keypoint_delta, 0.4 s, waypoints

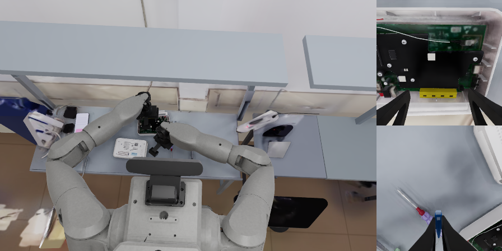R -99 1308 426, -6 100 -6, -79 -1 61, 8. L -198 1323 594, -1 100 -2, -100 -1 -3, 73. Camera 1372, 2 92 38, 100 -2 0

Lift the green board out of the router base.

R499502499495500504507500495 L498491505498501503507499507
